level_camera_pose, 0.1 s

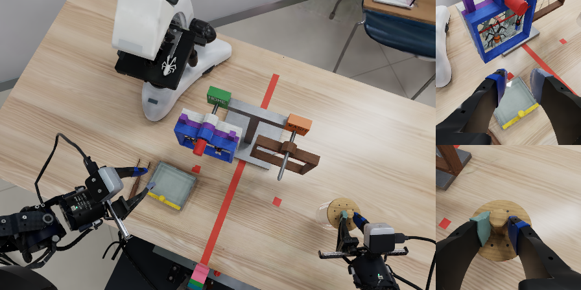R 276 694 37, -4 51 86, 100 0 4, 17. L -130 611 102, 77 43 48, 53 0 -85, 24. Camera 820, 0 96 26, 100 0 0
R569674259496551586600500504017 L467653276577543548553500415024

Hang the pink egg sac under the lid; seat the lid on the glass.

R569674259496551586600500504036 L467653276577543548553500415025
